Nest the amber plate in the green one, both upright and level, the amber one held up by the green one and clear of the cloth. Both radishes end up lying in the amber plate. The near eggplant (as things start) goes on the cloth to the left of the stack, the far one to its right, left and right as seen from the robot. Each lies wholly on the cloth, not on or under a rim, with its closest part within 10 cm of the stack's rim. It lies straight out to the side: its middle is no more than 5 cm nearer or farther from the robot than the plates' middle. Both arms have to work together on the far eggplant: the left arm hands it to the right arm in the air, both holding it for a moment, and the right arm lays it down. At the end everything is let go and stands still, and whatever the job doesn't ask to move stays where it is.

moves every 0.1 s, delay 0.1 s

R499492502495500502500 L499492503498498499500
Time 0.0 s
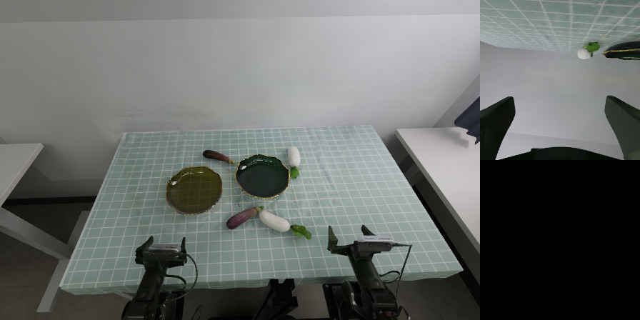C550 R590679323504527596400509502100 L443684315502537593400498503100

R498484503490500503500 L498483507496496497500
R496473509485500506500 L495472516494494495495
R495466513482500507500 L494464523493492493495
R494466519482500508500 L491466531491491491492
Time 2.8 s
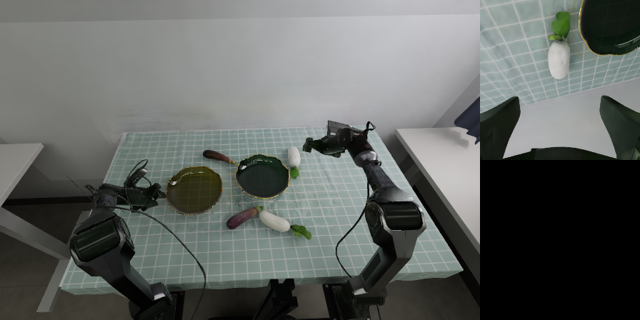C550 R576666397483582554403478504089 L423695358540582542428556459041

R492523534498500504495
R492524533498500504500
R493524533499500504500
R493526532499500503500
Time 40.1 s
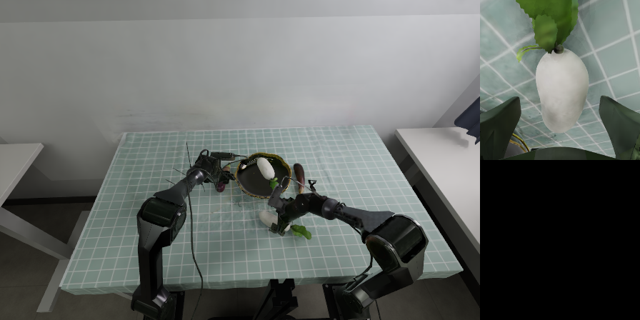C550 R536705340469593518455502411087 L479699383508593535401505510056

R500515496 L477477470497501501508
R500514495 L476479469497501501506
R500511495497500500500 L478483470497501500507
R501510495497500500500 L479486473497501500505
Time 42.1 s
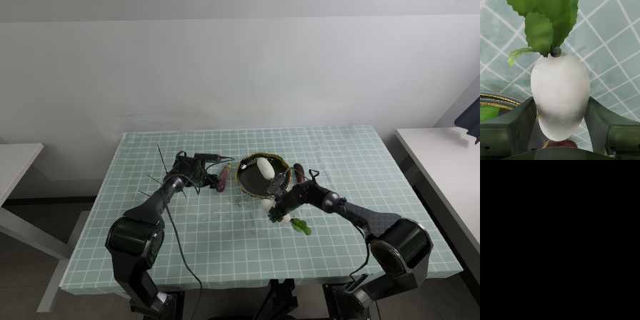C550 R534693345473594520436498424052 L467687369508594532401505511069

R486486542502509500490
R486488542502509500490
R486488543502509500490
R486488543502508500490
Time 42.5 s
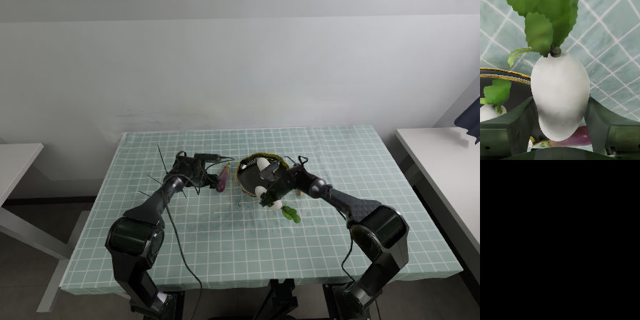C550 R528691358475594523428498431052 L467686369508594532401505511069

R486488543502508500490
R486488544502509500490
R487487544503509500490
R488487544503509500490
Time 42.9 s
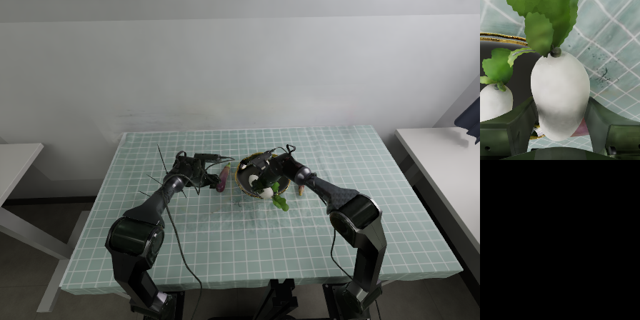C550 R521691371478594525422498438052 L467686369508594532401505511069

R489488544503510500490
R489494543502510500490
R490499541502511500490
R494508533502507499490
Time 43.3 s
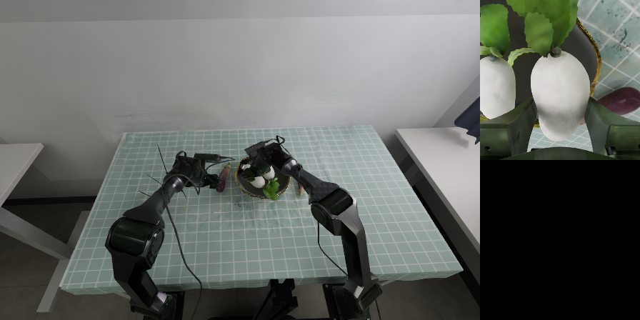C550 R515692385480594527416498446052 L467686369508594532401505511069

R497512524502504499490
R499510518
R500507513503501500490
R501502511504501501490
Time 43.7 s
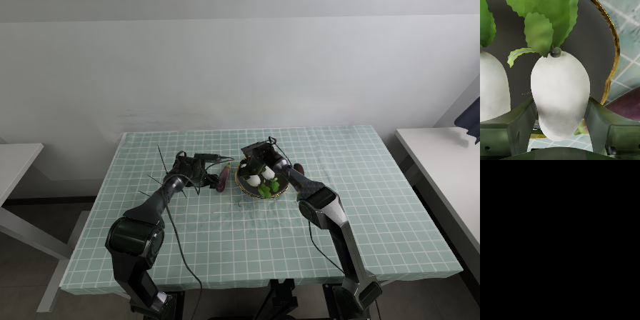C550 R512701390483595526413498450052 L467686369508594532401505511069

R501499511505501501490
R502498510504500501490
R502498509504500500490
R503498509504500500490
